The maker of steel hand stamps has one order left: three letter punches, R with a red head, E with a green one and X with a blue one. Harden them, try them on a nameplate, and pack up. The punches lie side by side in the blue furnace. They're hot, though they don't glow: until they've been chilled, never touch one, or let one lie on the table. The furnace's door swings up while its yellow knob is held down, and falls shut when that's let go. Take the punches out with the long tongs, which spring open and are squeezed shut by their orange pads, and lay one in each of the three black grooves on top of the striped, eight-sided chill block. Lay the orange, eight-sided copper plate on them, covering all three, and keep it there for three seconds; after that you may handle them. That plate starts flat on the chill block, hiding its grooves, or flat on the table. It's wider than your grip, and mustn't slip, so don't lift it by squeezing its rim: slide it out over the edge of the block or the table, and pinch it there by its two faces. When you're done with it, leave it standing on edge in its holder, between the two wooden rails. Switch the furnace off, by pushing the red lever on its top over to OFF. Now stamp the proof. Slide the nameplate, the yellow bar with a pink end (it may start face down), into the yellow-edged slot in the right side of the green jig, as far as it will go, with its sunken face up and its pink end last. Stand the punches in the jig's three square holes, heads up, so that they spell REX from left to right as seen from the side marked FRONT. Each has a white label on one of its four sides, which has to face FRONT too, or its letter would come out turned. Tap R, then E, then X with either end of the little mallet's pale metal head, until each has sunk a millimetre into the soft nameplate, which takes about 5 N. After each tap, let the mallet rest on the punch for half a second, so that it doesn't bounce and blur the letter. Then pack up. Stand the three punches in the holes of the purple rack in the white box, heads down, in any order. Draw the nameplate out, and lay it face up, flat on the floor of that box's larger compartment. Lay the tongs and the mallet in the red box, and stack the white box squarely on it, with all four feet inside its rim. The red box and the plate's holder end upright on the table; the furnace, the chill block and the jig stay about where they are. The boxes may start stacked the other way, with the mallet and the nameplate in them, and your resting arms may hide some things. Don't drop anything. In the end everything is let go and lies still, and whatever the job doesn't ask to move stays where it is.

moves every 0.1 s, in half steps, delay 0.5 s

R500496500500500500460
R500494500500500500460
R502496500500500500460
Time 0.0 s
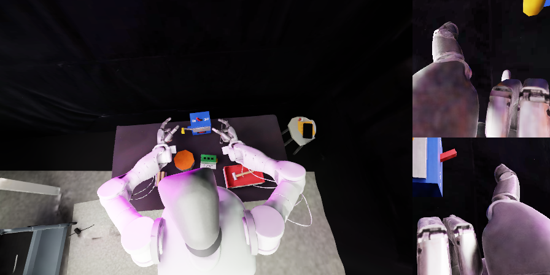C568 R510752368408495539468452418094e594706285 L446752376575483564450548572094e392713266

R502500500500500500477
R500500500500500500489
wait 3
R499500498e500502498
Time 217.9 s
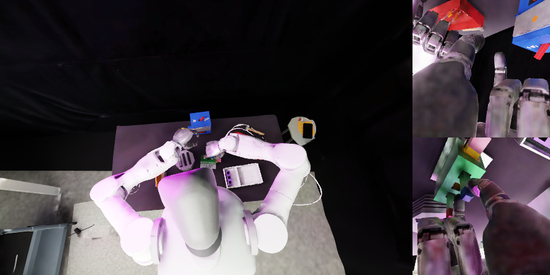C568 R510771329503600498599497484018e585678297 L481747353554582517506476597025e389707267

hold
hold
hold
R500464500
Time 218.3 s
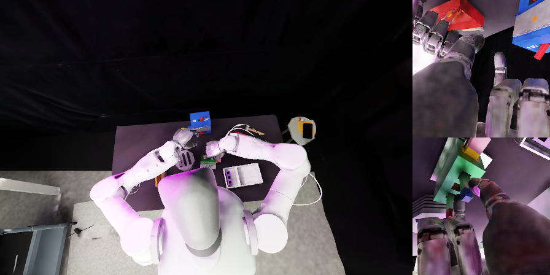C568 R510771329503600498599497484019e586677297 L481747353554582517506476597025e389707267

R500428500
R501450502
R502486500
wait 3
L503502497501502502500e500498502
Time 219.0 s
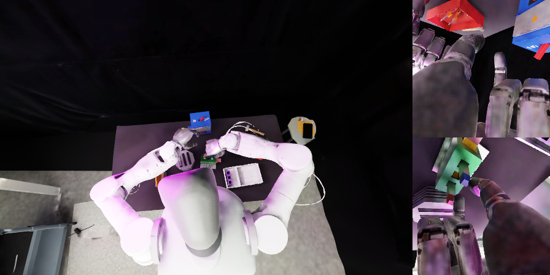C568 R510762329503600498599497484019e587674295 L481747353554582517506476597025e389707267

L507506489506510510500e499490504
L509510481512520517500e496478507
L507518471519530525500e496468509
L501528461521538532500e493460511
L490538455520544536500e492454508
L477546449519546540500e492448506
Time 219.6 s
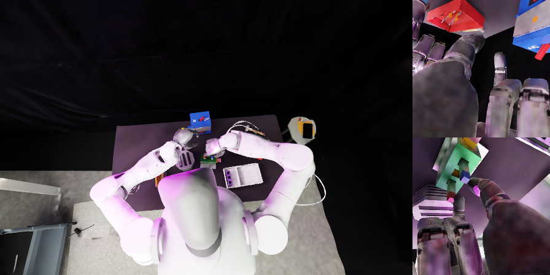C568 R510762329503600498599497484019e588673295 L482747352553583517508475596025e389706267

L460552445517548543500e491446504
L445554446514548544500e492446500
L430554447512544546500e492448498
L422550449508540543500e493450494
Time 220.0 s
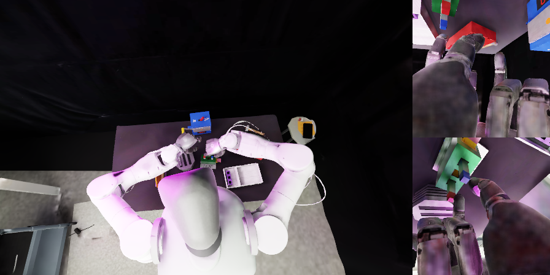C568 R510762328503600498599497484019e588673295 L484752345540590517537467587025e388699269

L422542457503534538500e494458492
L426534464500528533500e496466493
L442524474500522525500e496474493
L467512484501512513500e497484495
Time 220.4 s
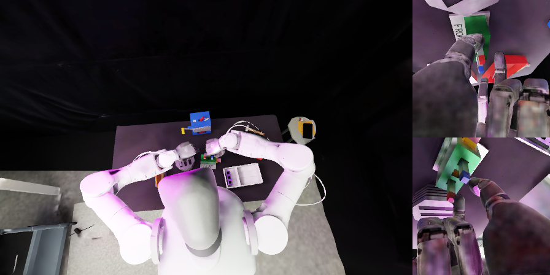C568 R510762328503600498599497484019e588673295 L476763332516597518574476563025e386688269

L487504493e499494498
hold
hold
hold
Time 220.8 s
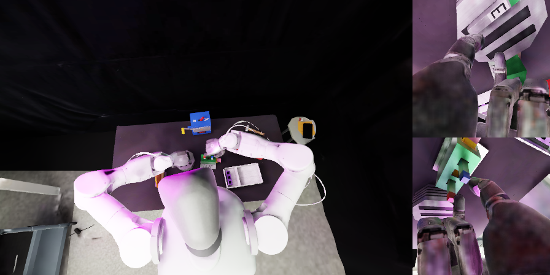C568 R510762328503600498599497484019e588673295 L461772323494598520590497543025e385680268

hold
L500502500500502500491
L499506498500502500491
L499508498
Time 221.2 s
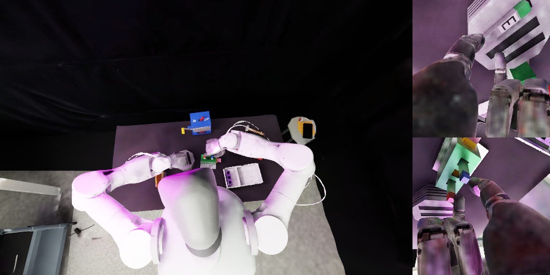C568 R510762328503600498599497484019e588673295 L458774321491598520592500540025e384678268

L499506498e513482515
L499504498e516476518
L500504500
L500506500
L500508500
L500508500e517486516
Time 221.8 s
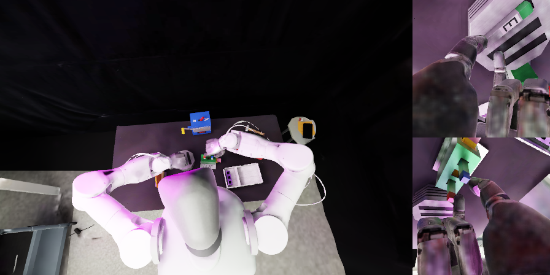C568 R510762328503600498599497484019e588673295 L458775321491598520592500539018e385678268

L500506500e520480519
L501504502
L500506500
L500508500
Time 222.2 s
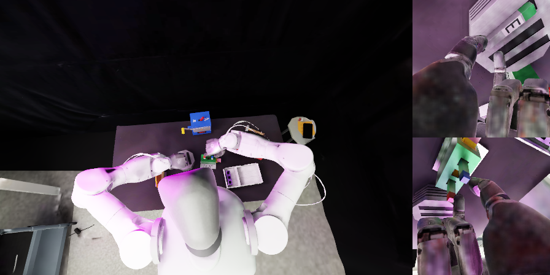C568 R510762328503600498599497484019e588673295 L458776321491598520592500539018e387676270

L500508500e517488516
L500506500e521482517
hold
hold
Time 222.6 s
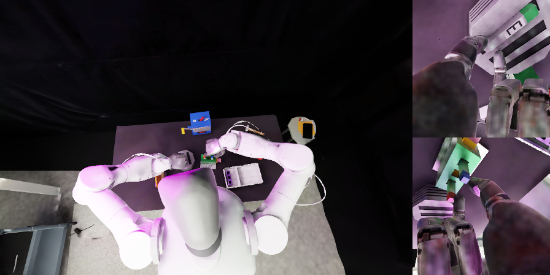C568 R510762328503600498599497484019e588673295 L458777321491598520592500539018e390673273

L501500502500500500483
L501500502500500500483
L500500500500500500493
L500500500500500500493
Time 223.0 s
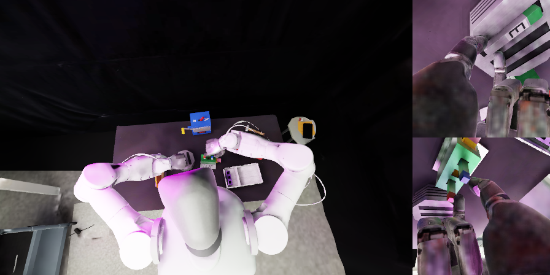C568 R510762328503600498599497484019e588673295 L458778321491598520592500539018e392672275

L500500500500500500493
hold
hold
hold
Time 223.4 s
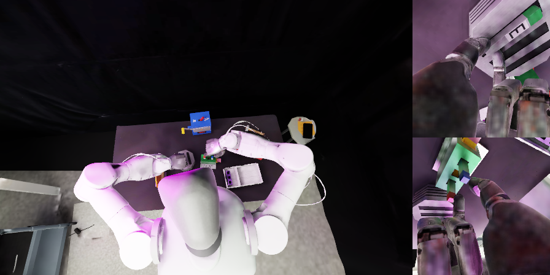C568 R510762328503600498599497484019e588673295 L458778321491598520592500539010e392671275

hold
L500474500
L500450500
L500434500
L500426500e494448474
L498422501e495446470
L500424502
L500458500
L500488500
hold
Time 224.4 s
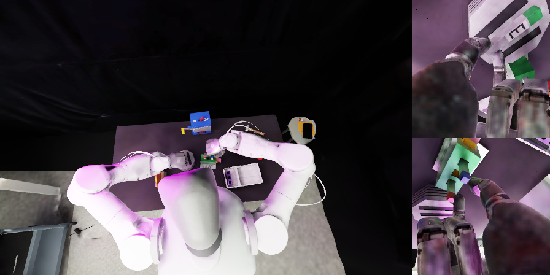C568 R510762328503600498599497484019e588673295 L458767321491598520592500539010e390665271

hold
hold
L500502498e500502500
L507502497497496497493e500506502
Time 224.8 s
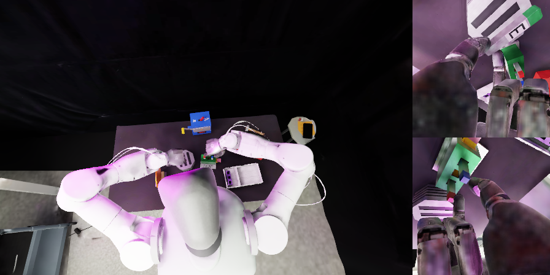C568 R510762328503600498599497484019e588673295 L458756321491598520592500539010e389658266

L517502496492492492493e499510504
L526502494489488487493e497516505
L533502491486486482493e495522505
L539502491482482479493e494528507
L544502488479478476493e494532507
L546500488475474474493e492536506
L548496489472472471493e493540504
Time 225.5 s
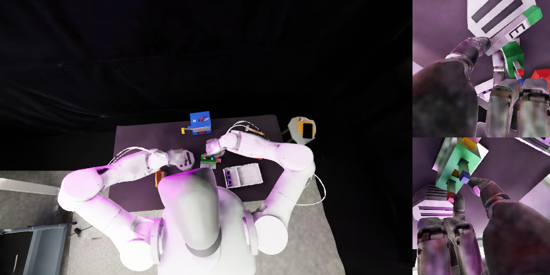C568 R510762328503600498599497484019e588673295 L460756320495599516590498543010e388659266

L550494489468470470493e491544504
L549492491464468469493e491546502
L547490495460468468493e492546500
L542486496459466466493e491548496
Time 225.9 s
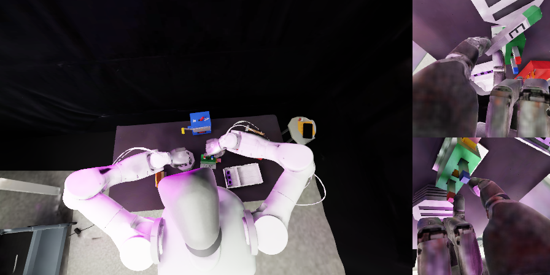C568 R510762328503600498599497484019e588673295 L469756319510600502582491556010e387665268

L538484497457464465493e490548491
L532484503454464467493e490548489
L527482508453464466493e493548488
L520482511453464464493e492548484
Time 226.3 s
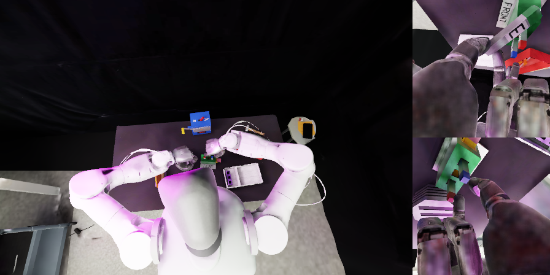C568 R510762328503600498599497484019e588673295 L478755317534592482564491576010e385675268

L513482513453464464493e491546479
L505482515451466466493e491542477
L498484518451468466493e493540478
L491486522453468466493e493538476
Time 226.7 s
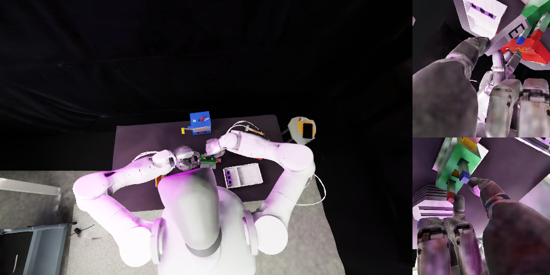C568 R510762328503600498599497484019e588673295 L485752318563571468541505591010e384685266

L486490523456470467493e494534474
L480492524458470469493e494530474
L476494523458472469493e494526474
L474496523462476470493e494524474
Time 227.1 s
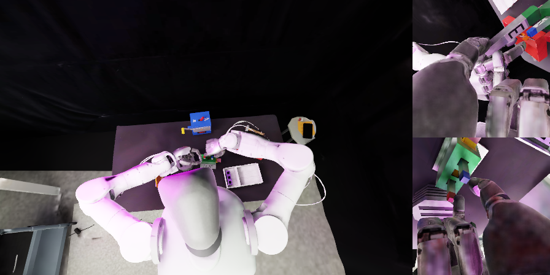C568 R510762328503600498599497484019e588673295 L487749321587538467521531593010e382694262

L472498522465478473493e496522474
L471500520469478476493e495518476
L471500518473480477493e495514478
L472502516476482480494e496512481
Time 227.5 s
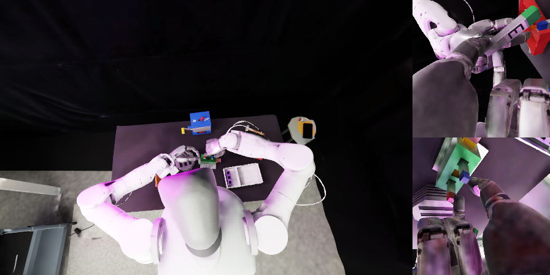C568 R510762328503600498599497484019e588673295 L483748325598506481512557582010e380701257

L474502512481486483494e498510483
L481502510484490488494e497506487
L486502507488492491494e498504491
L491502504493496494494e499502496
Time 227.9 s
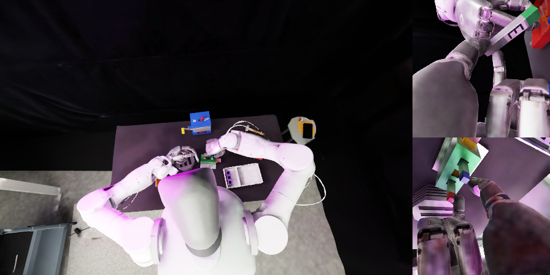C568 R510762328503600498599497484019e588673295 L478747329599484499512573567010e380705252

Le500502498
hold
hold
hold
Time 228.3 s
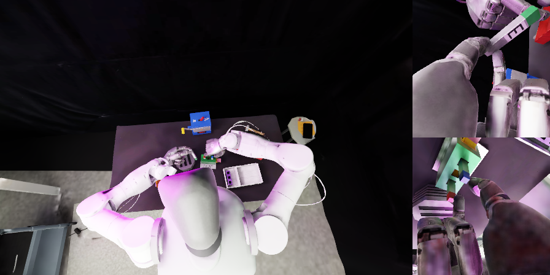C568 R510762328503600498599497484019e588673295 L473748331596473512515580558010e379707249

hold
L502500499499500498494e500502500
L504498499494498492494e502506500
L508494500485496484494e504510499
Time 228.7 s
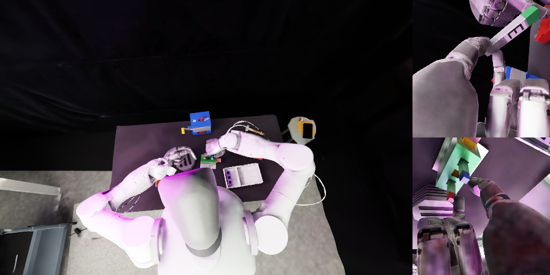C568 R510762328503600498599497484019e588673295 L472748331595472514516581557010e379707248

L513492499477496474494e506514499
L513492499473494467494e508518500
L512490503468492464494e509522496
L511488505465492459494e510526494
L509488504462490452494e512528495
L506490508459488449494e512528493
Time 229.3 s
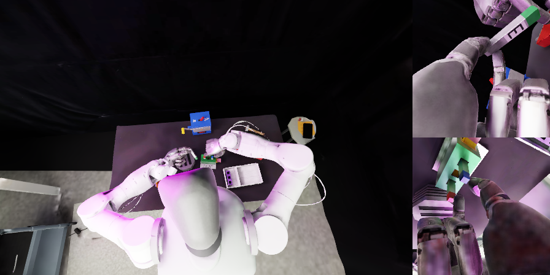C568 R510762328503600498599497484019e588673295 L474747331592465518522583551010e379709248

L502492509459488449494e513528491
L496496509461488448494e513528489
L491500512461488448494e513528487
L489504514463486450494e513528487
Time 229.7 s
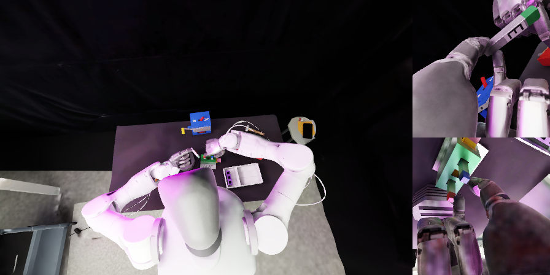C568 R510762328503600498599497484019e588673295 L477745331577446534544584532010e381713247

L485506513465486455494e511524486
L483508512469488458494e510522486
L483510510474488463494e510520486
L486512507478490470494e509516488
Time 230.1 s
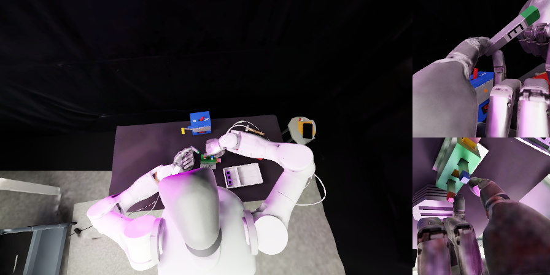C568 R510762328503600498599497484019e588673295 L478743332549435559572568514010e384719245

L489510504482492479494e506510491
L493506503491496487494e503506495
L498502501497498495494e502502499
hold
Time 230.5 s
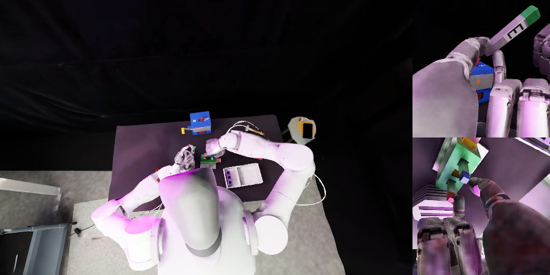C568 R510762328503600498599497484019e588673295 L475743335521441578590543508010e386724242

hold
hold
hold
R490500498499502506500e502508499
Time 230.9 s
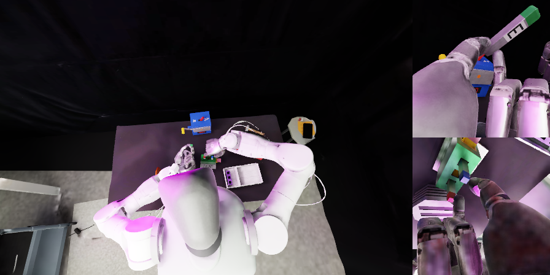C568 R510762328503600498599497484019e588673295 L473744336510447584594532509010e387726241

R471496493495510521500e514528493
R451488488491520539500e529550482
R448478494486530552500e540566470
R459468509484540558500e547572460
R484462525485548556500e549568450
R510462537486552552500e546556443
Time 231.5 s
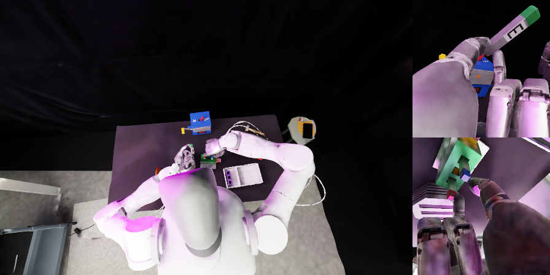C568 R508761328498600497598501483019e589675294 L473744336510447584595531509010e387726241

R529468544490548543500e540544446
R536476537493538529500e531530454
R527488523496524518500e519516472
R512496509498510508500e507506489
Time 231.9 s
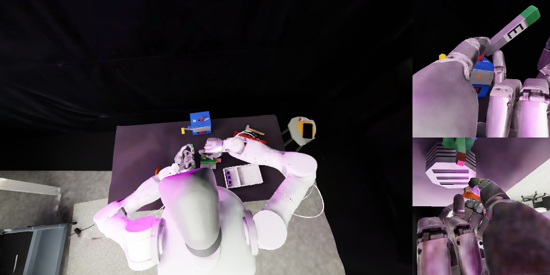C568 R498757328460591493584534458019e597687288 L473744336510447584595531509010e387726241

hold
hold
hold
hold
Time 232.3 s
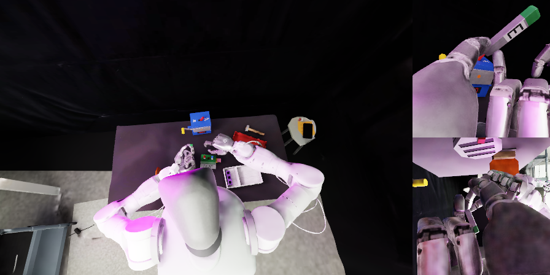C568 R502751334436576504555550433019e604696278 L473744336510447584595531509010e387726241

R484490496496504507500e498508500
R451466488485514527500e492528498
R423440480470526550500e485552494
R423426478456534564500e481568485
R443430482450536562500e481570477
R467448490451532550500e483560475
